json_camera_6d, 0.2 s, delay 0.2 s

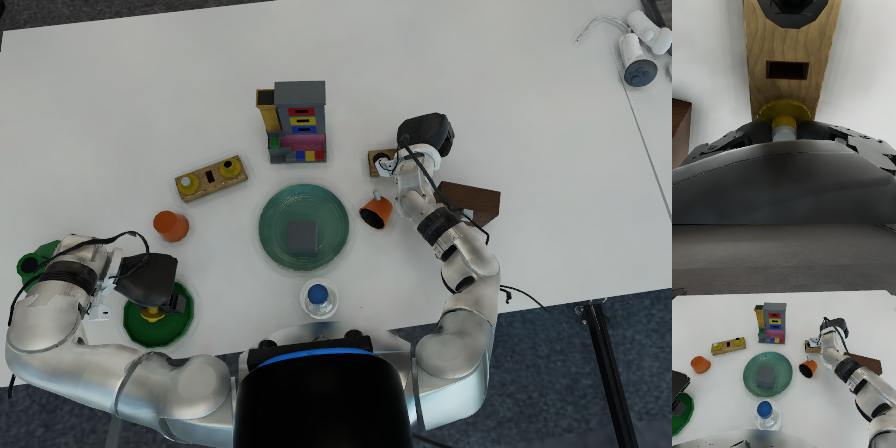R 184 -143 759, 35 21 91, -15 -95 27, 15, tips -22 70 120, -22 100 121, -53 48 55. L -329 147 683, -32 63 71, 94 32 13, 17, tips 23 69 120, 27 102 117, 58 47 55. Camera 725, 0 -29 -96
{"right": {"position": [0.184, -0.143, 0.759], "rotation": [-0.924, 0.237, 0.302, -0.153, -0.949, 0.275], "gripper": 0.015, "thumb": [-0.022, 0.070, 0.120], "index": [-0.022, 0.100, 0.121], "middle": [-0.053, 0.048, 0.055]}, "left": {"position": [-0.329, 0.147, 0.683], "rotation": [0.146, -0.704, 0.695, 0.937, 0.323, 0.130], "gripper": 0.017, "thumb": [0.023, 0.069, 0.120], "index": [0.027, 0.102, 0.117], "middle": [0.058, 0.047, 0.055]}}

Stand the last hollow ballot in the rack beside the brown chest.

{"right": {"position": [0.184, -0.143, 0.759], "rotation": [-0.924, 0.236, 0.302, -0.153, -0.949, 0.274], "gripper": 0.007, "thumb": [-0.022, 0.070, 0.120], "index": [-0.022, 0.101, 0.121], "middle": [-0.053, 0.048, 0.055]}, "left": {"position": [-0.329, 0.143, 0.665], "rotation": [0.144, -0.696, 0.703, 0.937, 0.324, 0.129], "gripper": 0.007, "thumb": [0.023, 0.069, 0.120], "index": [0.027, 0.103, 0.117], "middle": [0.058, 0.047, 0.055]}}
